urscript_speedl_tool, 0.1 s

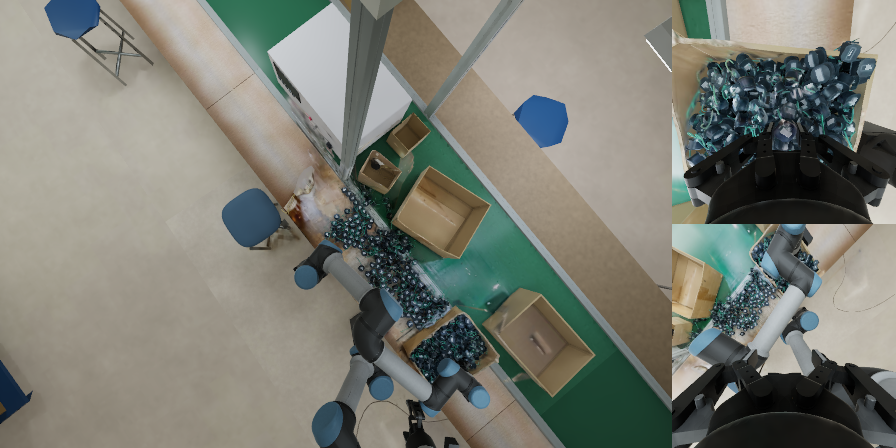R 217 830 -537, 0 100 0, -11 0 -99, 85. L 562 1329 -610, 6 100 -3, -80 3 -60, 33. Camera 1510, 0 100 5, 100 0 0

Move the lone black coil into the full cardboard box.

speedl(in_tool([0.000, 0.000, 0.000, 0.00, 0.00, 0.00]), a=5) # right
rq_move(0) # right
speedl(in_tool([0.004, -0.003, -0.042, 0.01, 0.02, 0.00]), a=5) # left
rq_move(100) # left
